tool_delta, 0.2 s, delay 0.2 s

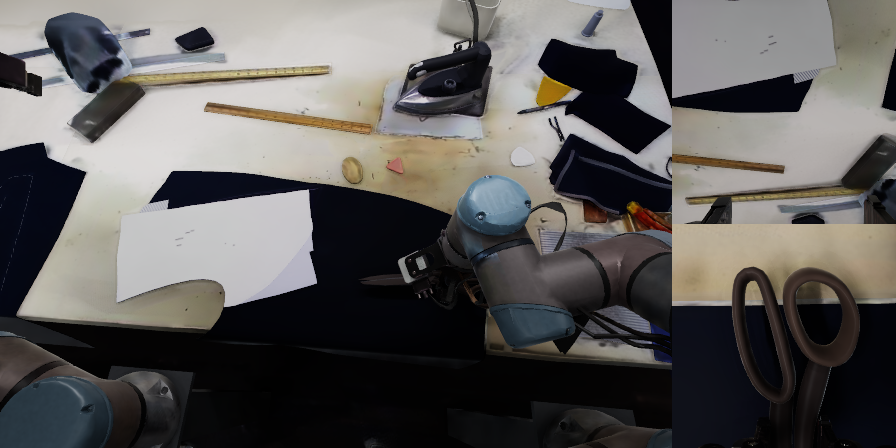R 167 703 203, 0 100 0, -25 0 -97, 34. L -422 317 340, 4 88 47, -100 0 9, 88. Camera 745, -5 91 42, 100 6 0

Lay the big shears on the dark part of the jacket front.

R500505501499500498466
